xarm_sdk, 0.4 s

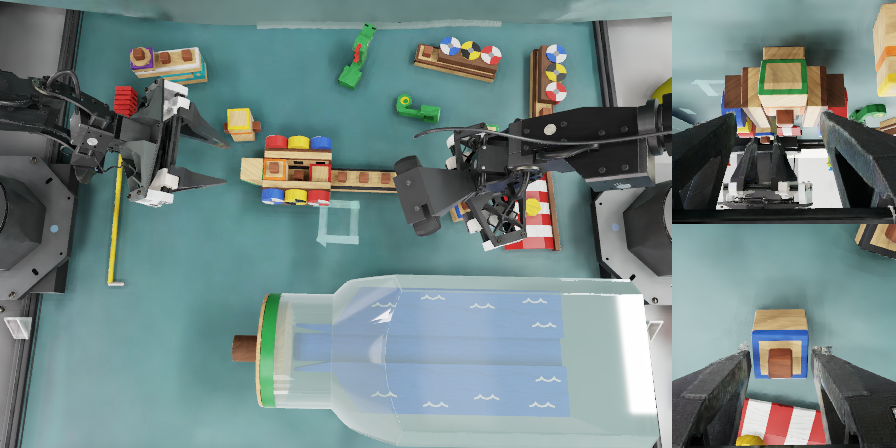R 37 -185 47, 0 -1 -100, 96 28 0, 33. L 83 163 77, -4 -71 -70, 100 -5 0, 45. Camera -126 4 667, 21 -1 -98, 1 -100 1
right.set_servo_cartesian([37.4, -185.1, 46.7, 179.9, 0.5, 106.3])
right.set_gripper_position(428)
left.set_servo_cartesian([82.8, 162.7, 76.7, -179.9, 45.2, 87.0])
left.set_gripper_position(591)

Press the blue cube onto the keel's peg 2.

right.set_servo_cartesian([37.6, -187.1, 45.6, 179.6, 0.7, 106.2])
right.set_gripper_position(358)
left.set_servo_cartesian([83.0, 162.8, 76.6, -179.9, 45.2, 86.9])
left.set_gripper_position(587)
